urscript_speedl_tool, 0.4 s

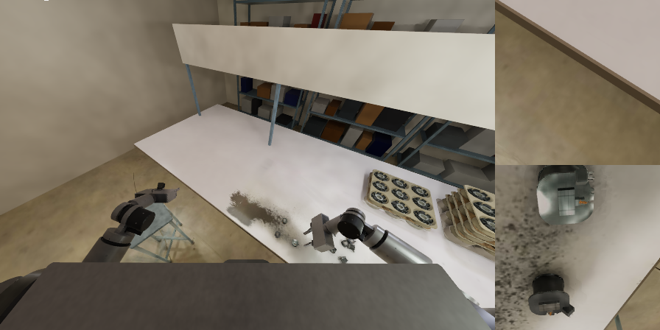R 308 783 216, -35 94 -2, -27 -12 -96, 56. L -421 646 428, 1 66 75, 100 -1 -1, 78. Base. Camera 890, 0 72 69, 100 -1 0

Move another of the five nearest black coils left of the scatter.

speedl(in_tool([-0.005, -0.003, -0.008, 0.01, 0.05, -0.02]), a=5) # right
rq_move(74) # right
speedl(in_tool([0.000, 0.000, 0.000, 0.00, 0.00, 0.00]), a=5) # left
rq_move(4) # left
set_base([0.000, 0.000, 0.005])
